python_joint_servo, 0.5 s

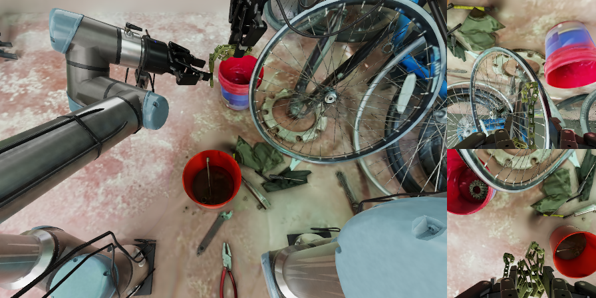R joints 97 -84 68 -72 -77 -98, 487 -54 440, -6 22 -97, -96 -26 0, 35. L joints 65 -88 115 -165 -131 31, 506 29 358, 23 -83 -50, 96 26 0, 48. Camera 63 11 743, 44 -6 -89, -6 -100 3
right.servo_j([1.696, -1.459, 1.180, -1.258, -1.344, -1.712])
right.gripper.move(0.035)
left.servo_j([1.137, -1.534, 2.012, -2.884, -2.295, 0.543])
left.gripper.move(0.048)

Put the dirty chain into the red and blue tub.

right.gripper.move(0.000)
left.servo_j([1.116, -1.502, 2.002, -2.919, -2.279, 0.525])
